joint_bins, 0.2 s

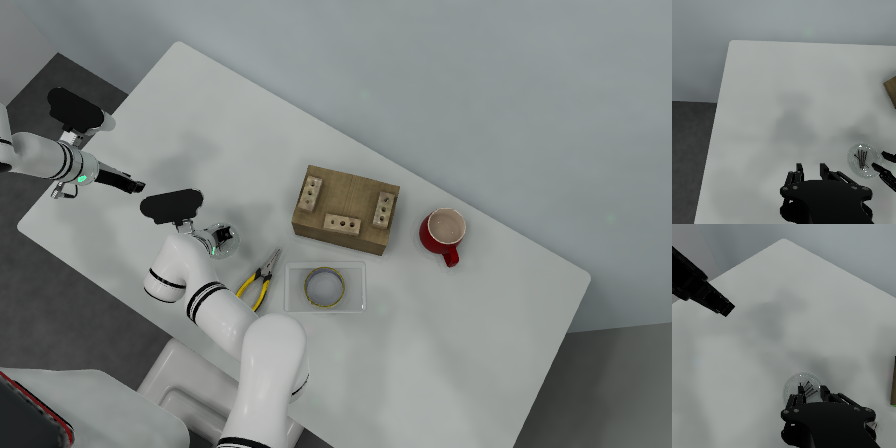R joints 79 119 -148 -61 49 54 49, 356 116 79, 32 28 -91, 67 -74 1, 27. L joints -32 -71 118 104 -59 -82 -48, 354 285 158, 25 0 -97, 0 -100 0, 29. Camera 258 -222 986, 25 13 -96, 49 -87 1

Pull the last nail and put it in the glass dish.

119 98 114 75 99 139 178 116 128 128 128 128 128 128 128 119
